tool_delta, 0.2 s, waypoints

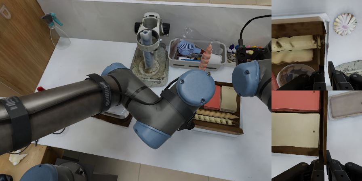R 339 629 305, -9 100 -2, 19 4 98, 5. L 100 629 260, 2 95 30, -97 -6 24, 10. Camera 753, -8 89 44, 100 9 0

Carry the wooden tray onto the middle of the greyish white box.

R500500500500500500497 L500500500500500500492
